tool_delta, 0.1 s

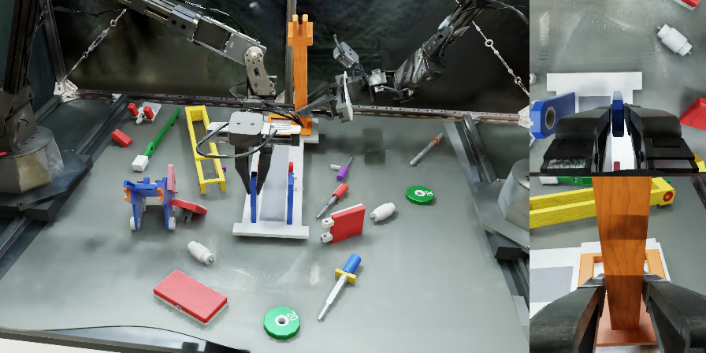R 80 498 998, -95 29 10, 10 -3 99, 22. L -18 501 706, -3 95 -30, -100 0 9, 9. Camera 587, 0 56 83, 100 0 0

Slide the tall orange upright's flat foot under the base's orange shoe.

R503503495499503501478 L495505506497501503491
